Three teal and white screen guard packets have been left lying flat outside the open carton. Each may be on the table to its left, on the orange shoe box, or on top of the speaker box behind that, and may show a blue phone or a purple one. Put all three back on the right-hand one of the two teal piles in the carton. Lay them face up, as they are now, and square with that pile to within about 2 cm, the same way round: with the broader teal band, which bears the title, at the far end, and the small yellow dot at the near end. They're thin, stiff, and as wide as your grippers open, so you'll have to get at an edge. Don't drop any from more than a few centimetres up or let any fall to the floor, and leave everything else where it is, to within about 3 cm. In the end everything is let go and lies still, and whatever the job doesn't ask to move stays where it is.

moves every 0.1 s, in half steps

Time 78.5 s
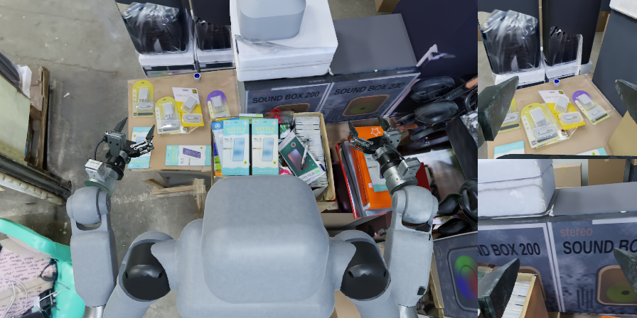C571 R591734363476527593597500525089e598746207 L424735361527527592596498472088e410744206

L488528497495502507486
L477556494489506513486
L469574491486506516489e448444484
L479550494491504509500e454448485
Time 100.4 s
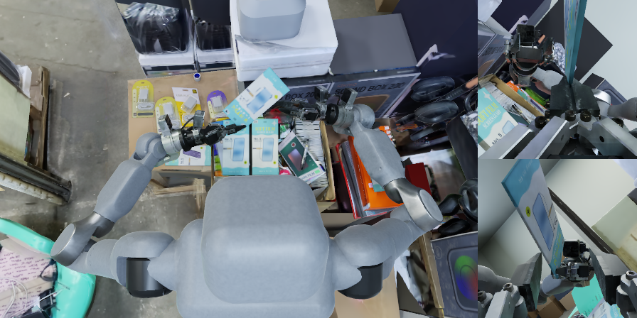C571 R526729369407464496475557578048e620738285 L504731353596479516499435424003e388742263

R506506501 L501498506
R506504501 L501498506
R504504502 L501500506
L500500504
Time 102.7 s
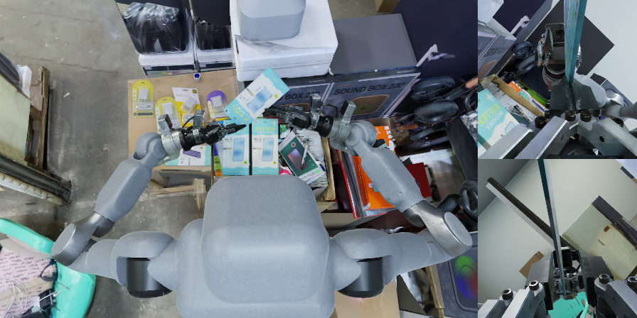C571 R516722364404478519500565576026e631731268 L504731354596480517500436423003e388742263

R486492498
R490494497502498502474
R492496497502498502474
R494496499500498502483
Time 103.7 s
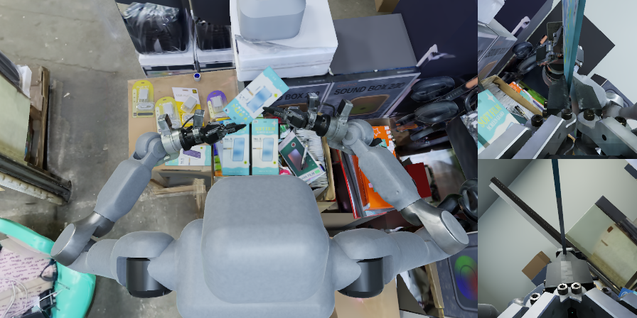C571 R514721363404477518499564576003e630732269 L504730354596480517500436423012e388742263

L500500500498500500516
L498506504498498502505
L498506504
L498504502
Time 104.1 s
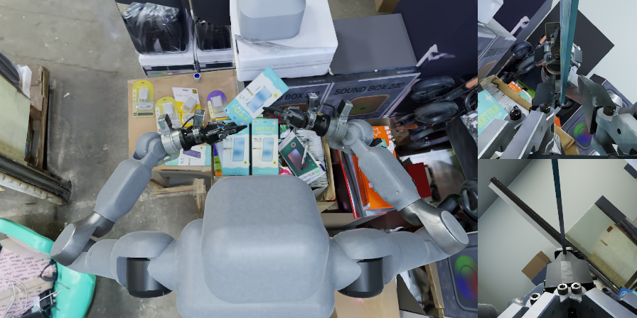C571 R514721363404477518499564576003e630732269 L504730354596480517500436423022e387741262

hold
L471508495
L443512490
L427516492
L451514497
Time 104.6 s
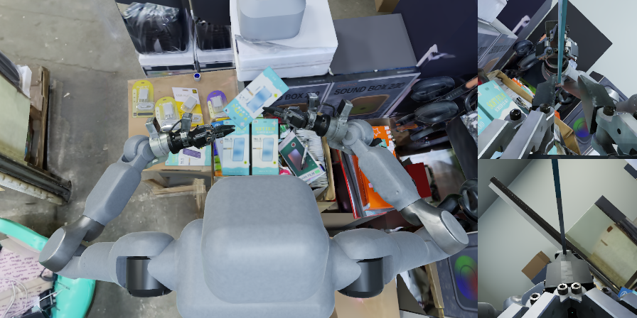C571 R514721363404477518499564576003e630732269 L495732352597480517500436423022e383737259

L452506501
L437496499
L424496504
L452498503
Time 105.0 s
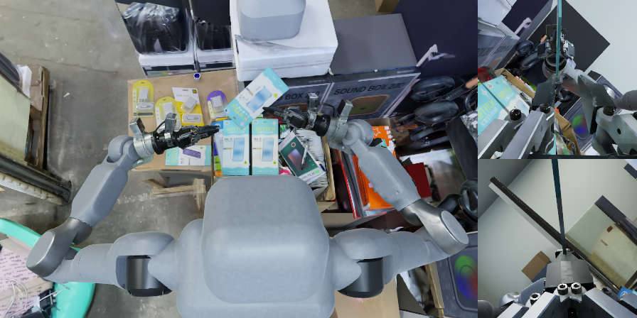C571 R514721363404477518499564576003e630732269 L482732352597480517501436423022e379731256

R502506496515502492498 L454510503504502504500
R503510494528502485498 L439520499509506507500
R505502493519500492498 L453518509505502506500
R506502495519500492498 L473516507513506511500
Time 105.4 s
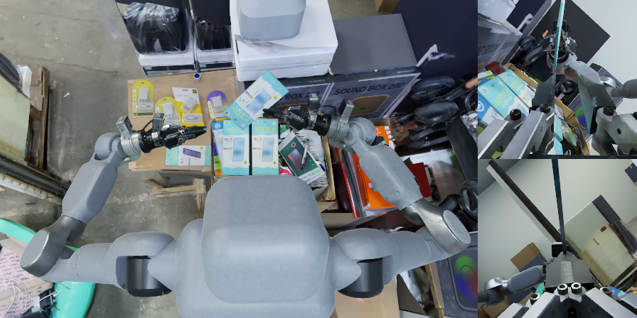C571 R514723362403481516504552585003e631731270 L473735351598484512500440420022e377728258

R505512493529502487498 L480522498524514519500
R507510493532502484498 L473526507527514521500
R505510491532502484498 L475530507527514521500
R505508491534502484498 L477536507527514521496
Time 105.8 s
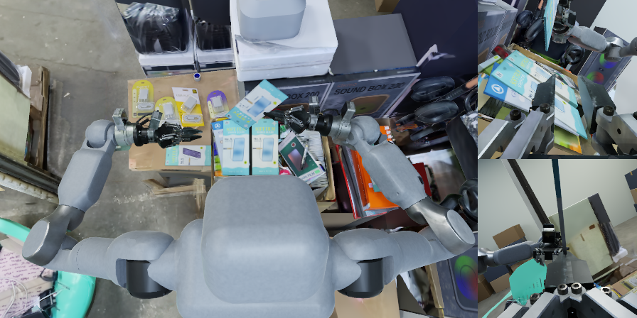C571 R515726361402488514510533594003e632729270 L469740350600497500499455411022e377728264

R505510489532500484498 L477534507527514521500
R505510489532500484498 L478534504526514519500
R505508489532502484498 L478534504526516519500
R505508489532502484498 L478538504527516521500e490468535
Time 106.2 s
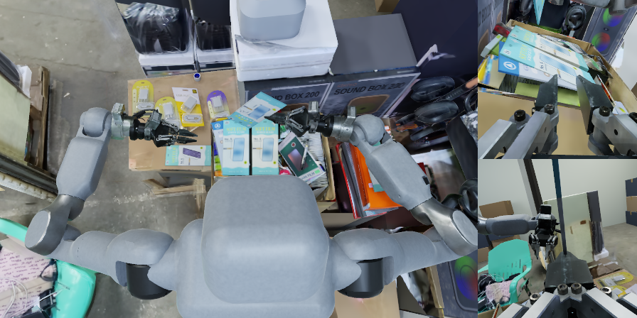C571 R516728359401498513513505599003e634726269 L464749350598515489493476403019e378726271

R505512489532502484498 L478536504527514521500e480446534
R505512491532502484498 L476538501527514523495
R505512489532500482498 L478540500527516523495
R505512489532500484498e506492483 L480536500527516521495e491462523
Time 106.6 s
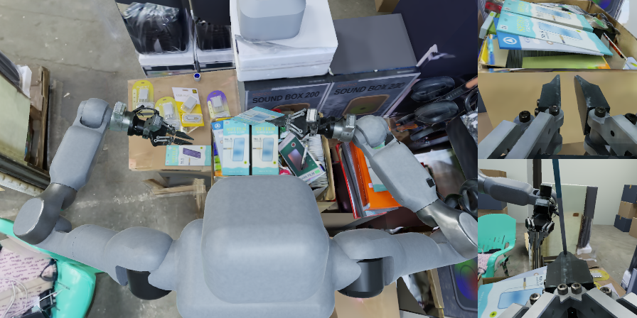C571 R516731358401506515514482597003e636723267 L460757350594531483485492401015e375718276

R505510489532502484498e506492481 L476538501525516523500
R505512489532502484498 L478538500527516523500
R505510487532500484498 L482534500527516521500
R505512487532502484498 L482532500527516521500
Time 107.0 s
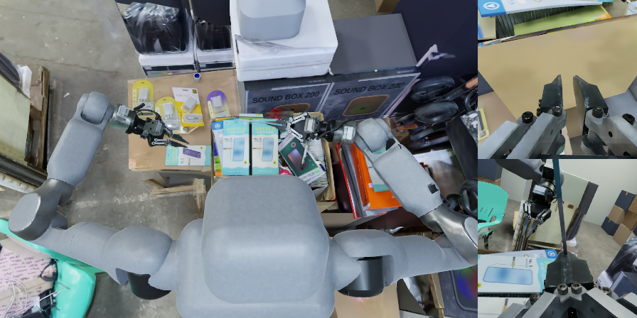C571 R518734357403514519511453588003e638720263 L454767350583552481472509404013e374713278

R505512487532502484498 L482532500527516521500e488466503
R504514485530500485498 L482534500527516521500e488462501
R505514487530500485498 L479536496527518521500
R503512488532500484498 L483534496527518521500
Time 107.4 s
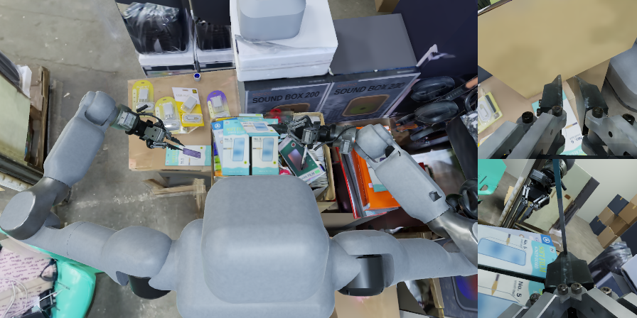C571 R519737355405520525505432573003e640716260 L450775351571569484459522412013e372708277

R502512486532502484498 L484534498527516521500
R502512486530502485498 L484534498527516521500
R502514484530500485498e505490473 L483536496527516521500e490476485
R502514486530500485498e503494473 L485536494526518519495e490476483
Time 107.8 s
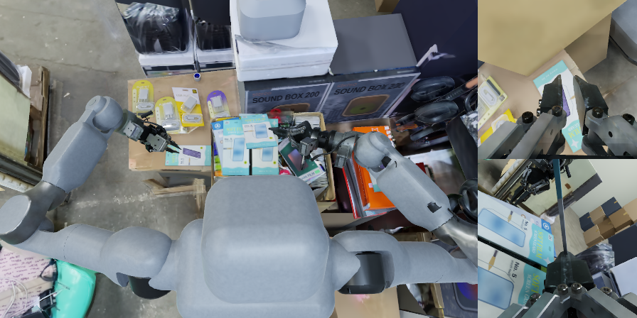C571 R520740354409525532496416554003e641712255 L445783352557582492445531423012e370705274

R502512486530500485498 L483534494527518521495
R502512484530500485498 L485534496527516521500
R502512484530500485498 L487536491524518519500
R502514484530502485498 L487538489524518519500
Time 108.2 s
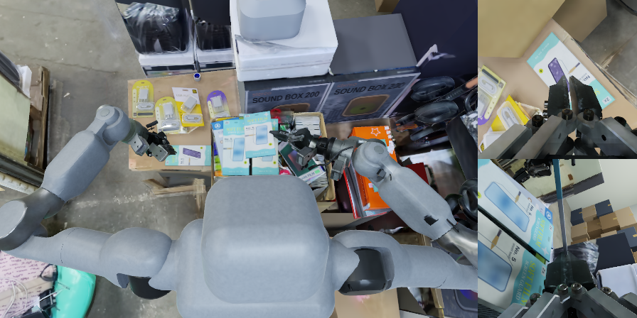C571 R520742353412527538487407535003e642710251 L441789352544590503432535436005e369703271

R500514486528502485498 L487536491522516520500
R498512486515500492498 L497522488513510511500
R499508490513500494498 L497518492511508509495
R503508494517500490498 L488522497513508513495
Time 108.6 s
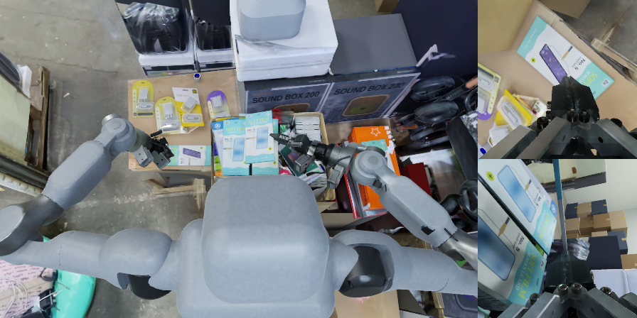C571 R521744351415527545479404518003e642708248 L437795352533593513422535448001e368701267

R501506490515500492498 L495522492511508511500
R499506492513500494498e496504486 L497518492509508507500
R501510492519500490498 L499508494504504504500
R501510492527502487498 L499504494
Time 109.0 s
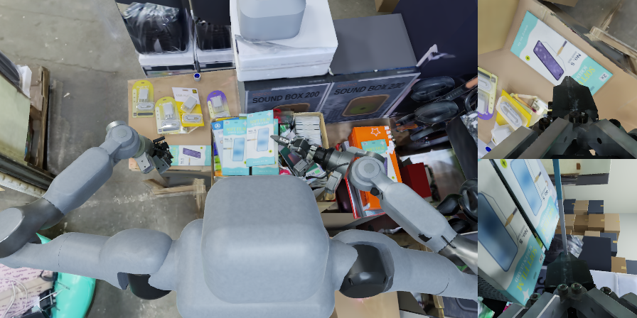C571 R522746351417526549471404503003e642708245 L436797352530594517419534453000e367701266

R499508490515500492498
R499510488515500492498
R503510492527502487498
R499508488517500492498
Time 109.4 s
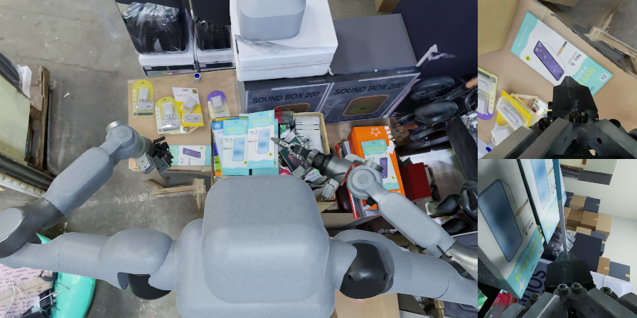C571 R522747349419525554464407488003e642709241 L436798352530594517419534453000e367701266

R497504490
hold
hold
hold
R506514499
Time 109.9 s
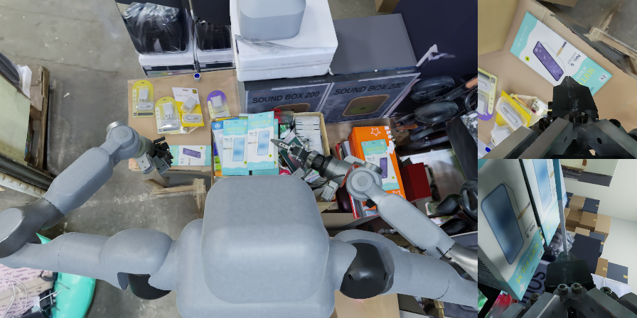C571 R522747349419524554464408487003e641709241 L436798352530594517419534453000e367701266

R512526501
R512528501
R510524499
R510522499498498500498
